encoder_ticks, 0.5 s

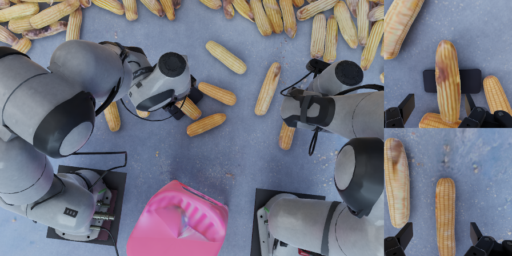R joints -7 5 3 -161 -1 166 10, 366 -358 141, -1 0 -100, -25 -97 0, 84. L joints -14 20 -19 -147 20 165 -102, 348 60 106, -1 -2 -100, 76 -65 0, 75. Camera 71 -16 1304, 15 2 -99, 11 -99 0
1965,2105,2079,213,2039,3936,2158,84,1893,2281,1829,381,2281,3925,885,75

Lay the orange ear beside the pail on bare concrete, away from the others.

1965,2103,2079,212,2040,3936,2152,84,1827,2315,1872,418,2306,3918,807,75
